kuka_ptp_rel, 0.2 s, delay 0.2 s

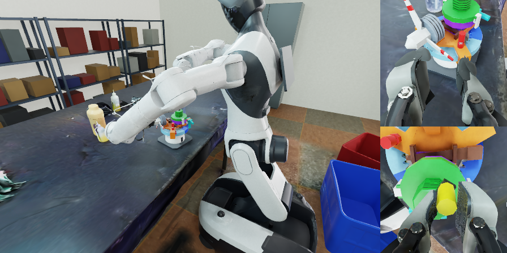R joints 17 -85 -15 -86 13 19 64, 397 94 234, 14 22 -97, 87 -50 1, 19. L joints 4 -10 27 -77 71 -49 71, 355 339 254, 22 -95 -20, -97 -23 0, 25. Camera -279 985 684, 46 -75 -47, -85 -53 0

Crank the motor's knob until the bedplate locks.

R: PTP_REL {A1 0.03, A2 -0.18, A3 0.18, A4 -1.33, A5 0.11, A6 1.66, A7 -0.20}
R: GRIP(16.7)
L: GRIP(25.0)
